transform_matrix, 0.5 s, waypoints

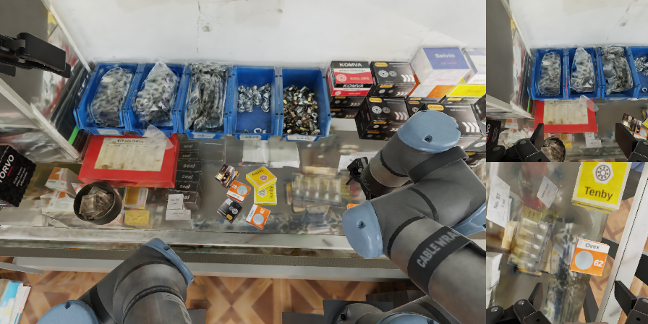R 313 -292 72, -1 2 -100, -97 -25 0, 88. L 376 321 432, 48 -3 -87, -4 -100 1, 88. Camera 58 -10 734, 48 2 -88, 3 -100 -1
right matrix: 0.253 -0.967 -0.007 0.313 -0.967 -0.253 0.017 -0.292 -0.018 0.002 -1.000 0.072; gripper: 0.088
left matrix: 0.874 -0.038 0.484 0.376 -0.028 -0.999 -0.028 0.321 0.485 0.011 -0.874 0.432; gripper: 0.088

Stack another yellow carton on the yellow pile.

right matrix: 0.803 -0.596 -0.029 0.350 -0.593 -0.802 0.067 -0.211 -0.063 -0.037 -0.997 0.082; gripper: 0.087
